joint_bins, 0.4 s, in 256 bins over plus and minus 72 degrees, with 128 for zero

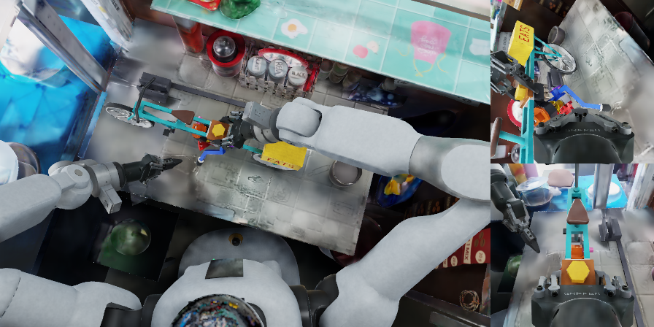R joints 63 56 -112 115 104 -13 -13, 426 19 197, 18 65 -74, 94 -33 -6, 54. L joints 99 48 -17 -126 -4 -23 -23, 360 126 155, 26 -76 -60, -48 43 -76, 0. Camera 160 -41 1182, 17 -1 -98, -6 -100 0

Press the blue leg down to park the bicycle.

127 128 128 128 128 129 129 99 128 128 128 128 128 128 128 0
